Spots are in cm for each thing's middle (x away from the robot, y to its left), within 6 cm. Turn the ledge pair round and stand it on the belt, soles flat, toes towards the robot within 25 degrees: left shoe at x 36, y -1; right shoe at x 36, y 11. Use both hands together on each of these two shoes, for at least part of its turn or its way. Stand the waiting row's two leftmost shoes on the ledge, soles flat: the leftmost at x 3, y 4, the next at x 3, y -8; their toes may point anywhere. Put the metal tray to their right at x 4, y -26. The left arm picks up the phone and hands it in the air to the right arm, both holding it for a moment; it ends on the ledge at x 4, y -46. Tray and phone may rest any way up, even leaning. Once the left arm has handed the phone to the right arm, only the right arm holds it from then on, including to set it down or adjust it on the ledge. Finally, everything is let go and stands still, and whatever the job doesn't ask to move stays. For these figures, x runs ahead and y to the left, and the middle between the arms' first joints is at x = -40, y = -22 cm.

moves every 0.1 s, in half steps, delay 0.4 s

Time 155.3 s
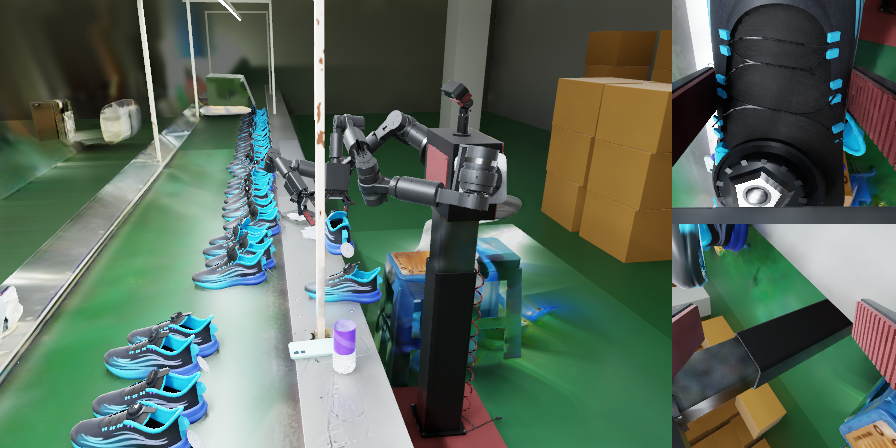C520 R484669722554556437470583548087e508642795 L498658675497596472596511527075e524595628

R500482473488500492500e497494485
R499492488e499498493
R502498496
hold
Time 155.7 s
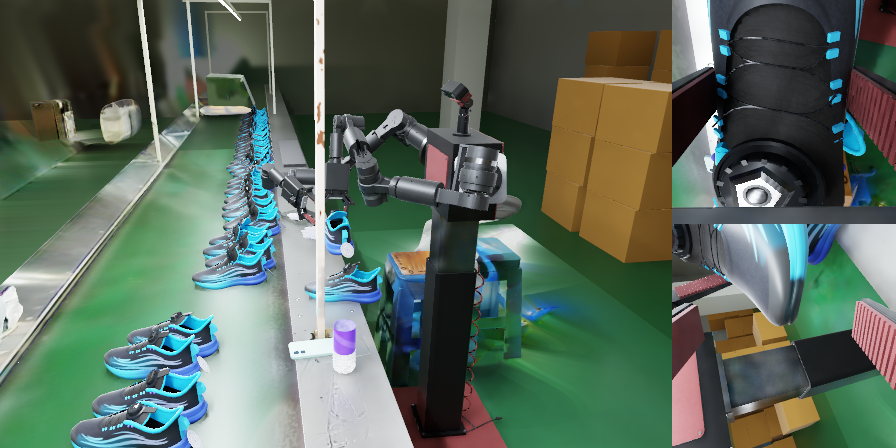C520 R485659707561532427480595525087e506640789 L498658675497596472596511527075e524595628

hold
hold
hold
R506502492500500500485
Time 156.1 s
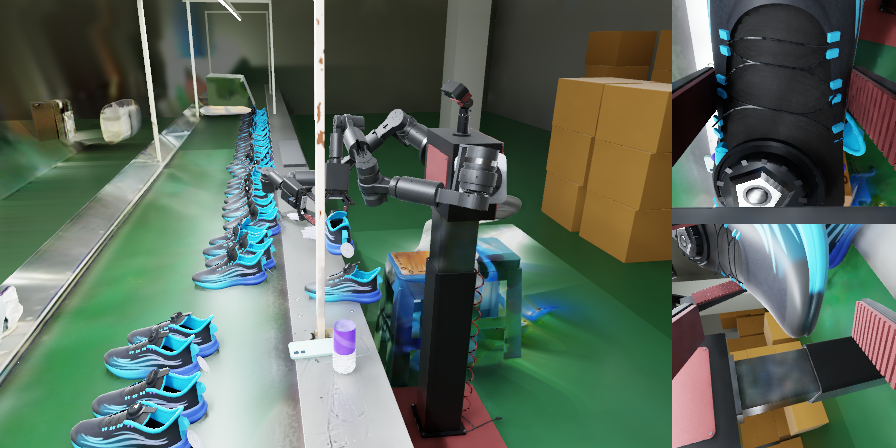C520 R485657704562527426483596521087e506640787 L498658675497596472596511527075e524595628

R514506482500500500485
R516508477499500502488
R519508476
R518508478 Le495480493
R512506486 Le495478493
R513506484500498500485 L496498498
R517506480501498498485
